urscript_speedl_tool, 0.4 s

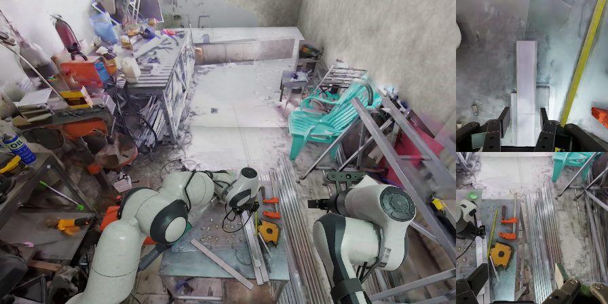R 329 693 421, 1 85 52, 100 0 -3, 88. L 70 1079 595, 0 100 0, 98 0 18, 44. Camera 1107, -1 71 70, 100 2 0

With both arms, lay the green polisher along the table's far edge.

speedl(in_tool([0.000, 0.000, 0.000, 0.00, 0.00, 0.00]), a=5) # right
rq_move(0) # right
speedl(in_tool([-0.014, -0.018, -0.087, 0.00, 0.00, 0.00]), a=5) # left
rq_move(126) # left
